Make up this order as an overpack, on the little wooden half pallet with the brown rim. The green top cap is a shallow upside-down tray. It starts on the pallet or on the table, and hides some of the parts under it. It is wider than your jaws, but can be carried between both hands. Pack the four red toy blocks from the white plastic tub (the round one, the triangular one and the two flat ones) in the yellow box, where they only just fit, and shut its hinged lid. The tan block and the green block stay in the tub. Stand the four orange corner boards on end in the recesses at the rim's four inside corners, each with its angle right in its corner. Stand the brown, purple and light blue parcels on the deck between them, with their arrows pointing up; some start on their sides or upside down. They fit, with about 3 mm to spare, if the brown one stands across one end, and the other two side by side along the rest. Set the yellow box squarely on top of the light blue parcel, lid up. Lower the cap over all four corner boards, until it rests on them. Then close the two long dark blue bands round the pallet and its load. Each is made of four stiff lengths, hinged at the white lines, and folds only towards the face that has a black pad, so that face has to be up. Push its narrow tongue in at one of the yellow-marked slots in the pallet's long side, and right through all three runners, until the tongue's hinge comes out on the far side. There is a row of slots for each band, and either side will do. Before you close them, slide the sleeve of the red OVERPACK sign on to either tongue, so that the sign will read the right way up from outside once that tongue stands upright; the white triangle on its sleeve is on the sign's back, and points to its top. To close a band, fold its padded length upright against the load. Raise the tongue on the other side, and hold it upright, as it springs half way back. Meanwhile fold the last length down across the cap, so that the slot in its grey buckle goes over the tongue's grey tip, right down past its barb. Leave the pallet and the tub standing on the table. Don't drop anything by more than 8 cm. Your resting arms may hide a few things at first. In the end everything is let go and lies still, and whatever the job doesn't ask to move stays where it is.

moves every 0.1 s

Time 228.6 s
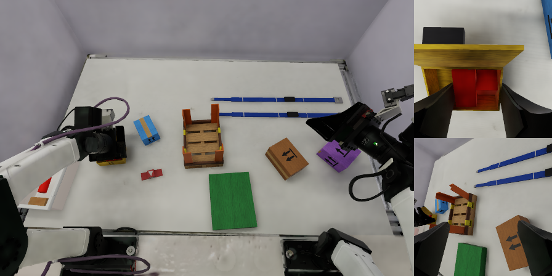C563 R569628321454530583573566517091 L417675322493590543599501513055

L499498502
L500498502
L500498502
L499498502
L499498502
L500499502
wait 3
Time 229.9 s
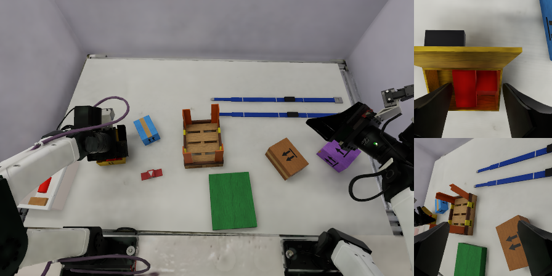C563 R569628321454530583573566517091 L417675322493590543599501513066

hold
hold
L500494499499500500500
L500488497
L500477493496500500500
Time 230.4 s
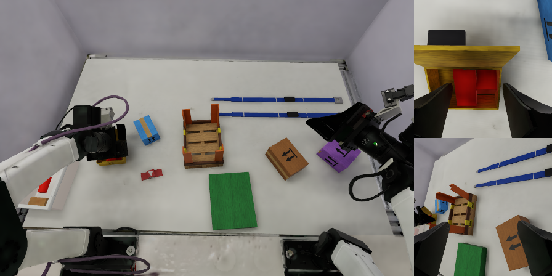C563 R569628321454530583573566517091 L417673322493590544599501513066

L500467490495500500500
L497458488495502500500
L493456484494503501500
L483453477493507503500
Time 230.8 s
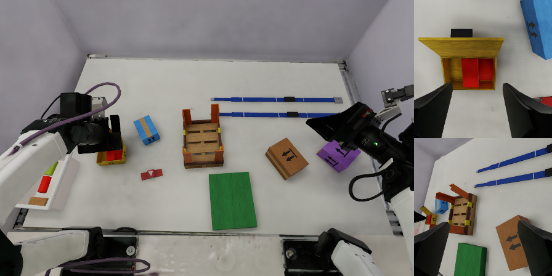C563 R569628321454530583573566517091 L417660323493589545599502512066

L474450471493510504500
L456467459492513506490
L445485451492515508490
L437501446491516509481
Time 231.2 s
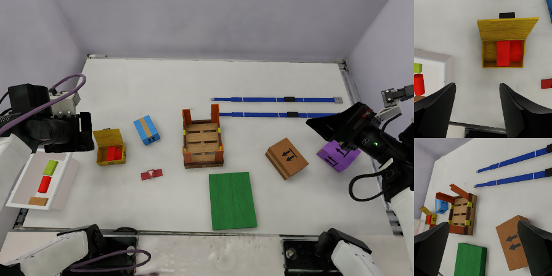C563 R569628321454530583573566517091 L401646315488588547599509508055

L436509448491517510488
L433512455493517511480
L430510462495516512488
L436516468497511510491
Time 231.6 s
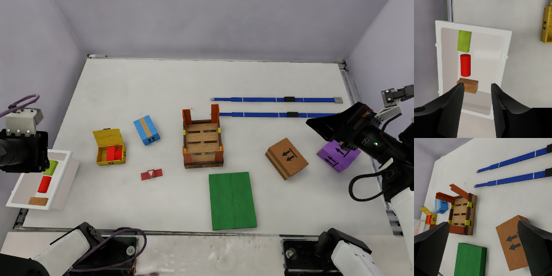C563 R569628321454530583573566517091 L376645301478587544597523504034

L443524473498506508500
L465541487498505504500
L483554497498506500500
L500558502498507497500
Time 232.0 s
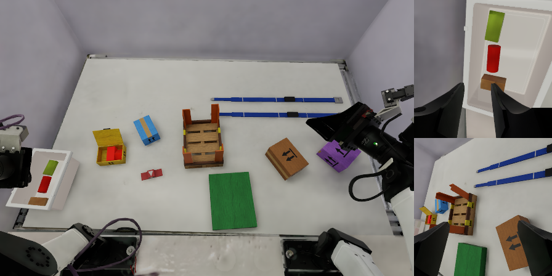C563 R569628321454530583573566517091 L364655295473587542596529503034

L507556501498506494500
L507539502499504495500
L505524503500504496500
L504513503501503497500
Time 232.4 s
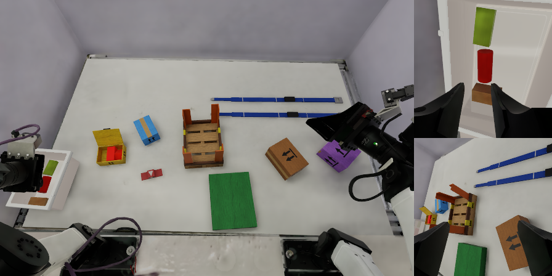C563 R569628321454530583573566517091 L365664295475588541596527501034

L505511502501503497500
L507512500500503496500
L508513499499503495500
L508512499499502495500
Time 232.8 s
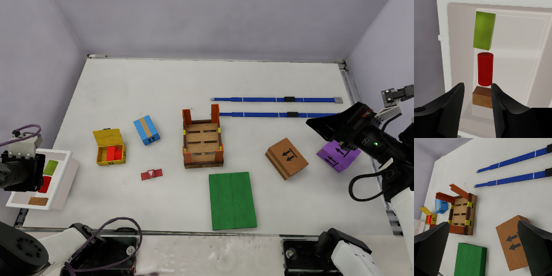C563 R569628321454530583573566517091 L365665296476588542596527499034

L506509499499501496500
L504505499
L502501499
hold
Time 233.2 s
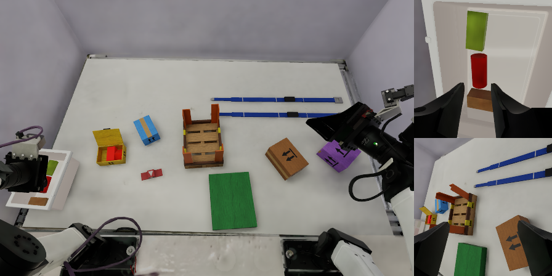C563 R569628321454530583573566517091 L366667296479588542597524498034

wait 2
L500501501499500501500
L499502503499500503500
L498506504499500503500
L496508505500499504500
L495508505500499504500
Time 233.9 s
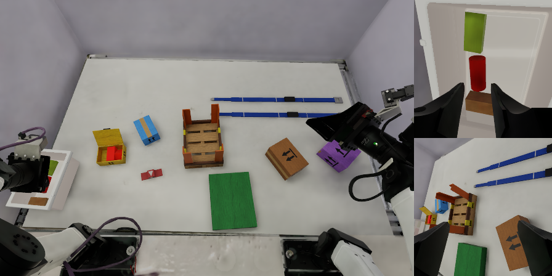C563 R569628321454530583573566517091 L367669296479588542597524498034

L495507504500499504500
L496507502499499503500
L497507501
L498508500
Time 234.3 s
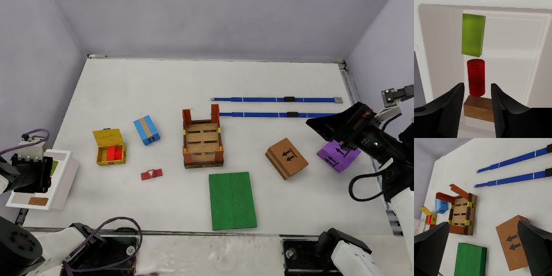C563 R569628321454530583573566517091 L366671297478588543597525498034

L498506500
L497503501
L496500502
L496499501
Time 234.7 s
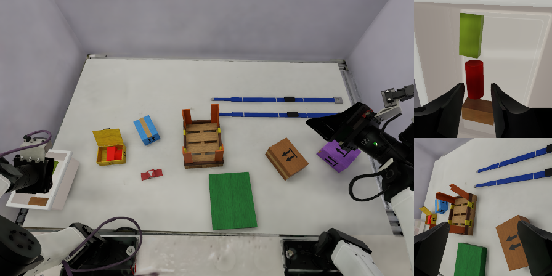C563 R569628321454530583573566517091 L367672297478588543597525498034

L497499501
L497499501
L498499501
L498499500
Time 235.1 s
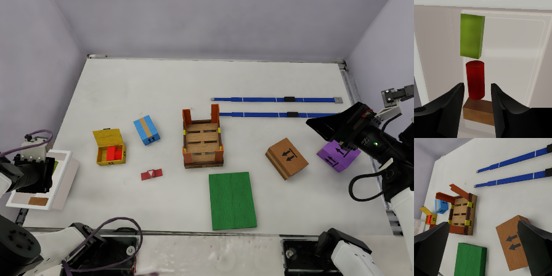C563 R569628321454530583573566517091 L366672297477588542596527497034

hold
hold
hold
hold
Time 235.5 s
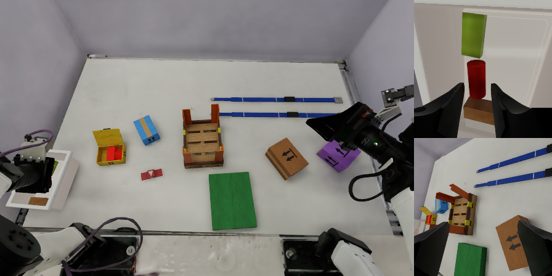C563 R569628321454530583573566517091 L366672297476588541596527498034

L499501502
L497501503
L497504505
L496505506
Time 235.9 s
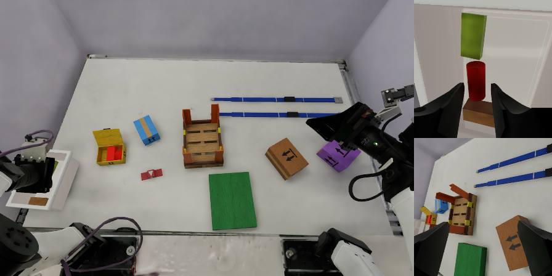C563 R569628321454530583573566517091 L366674297477588541596526498034

L496504506
L496504505
L497505504
L498505504
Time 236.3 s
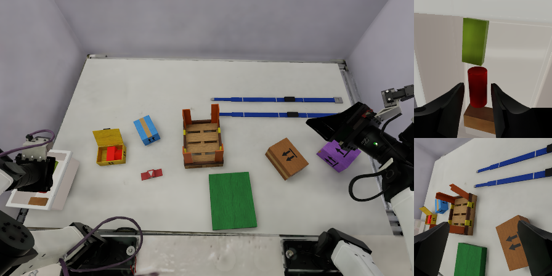C563 R569628321454530583573566517091 L365675298476588541596527498034

L500505502
L502504501
L503503499
L503503499
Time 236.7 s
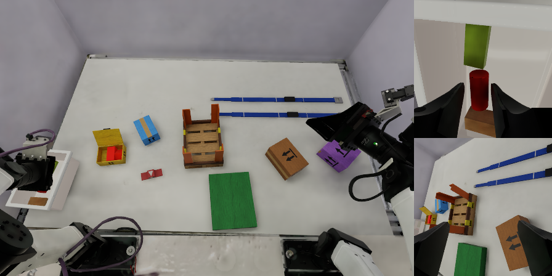C563 R569628321454530583573566517091 L364675299475587542596528499034

L503504498
L503504498
L503503498
L504503498
L504503498
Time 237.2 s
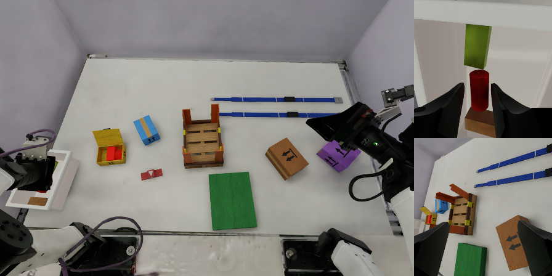C563 R569628321454530583573566517091 L364675299475587542596528499034

L504503498499501498495
L504503498499501498495
L504503498
hold
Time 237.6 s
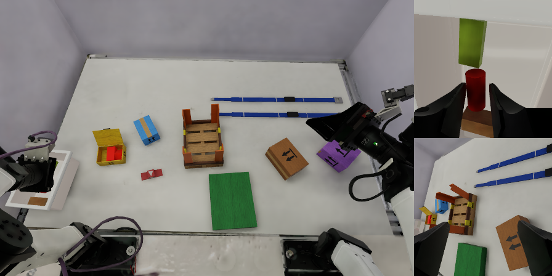C563 R569628321454530583573566517091 L365677298476588541596527498029

L500498502
L500498502
L500498502
L500498502
L500498502
L500498502
L500498502
L499498502501500500488
L499498502501500500488
